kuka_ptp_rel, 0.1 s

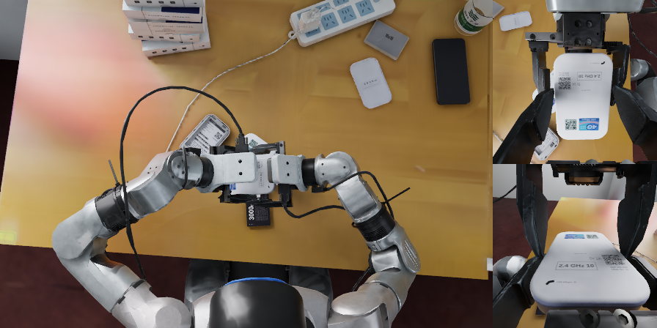R joints -30 -32 20 -13 22 27 63, 247 8 138, 0 94 -35, 100 0 0, 82. L joints -76 62 -55 -23 -60 51 -42, 246 5 166, -1 -70 -72, -100 1 1, 63. Camera 131 14 1115, 14 0 -99, -4 -100 0

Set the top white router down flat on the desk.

R: PTP_REL {A1 -0.09, A2 -0.06, A3 0.00, A4 0.15, A5 -0.07, A6 0.10, A7 -0.04}
R: GRIP(79.2)
L: GRIP(51.3)
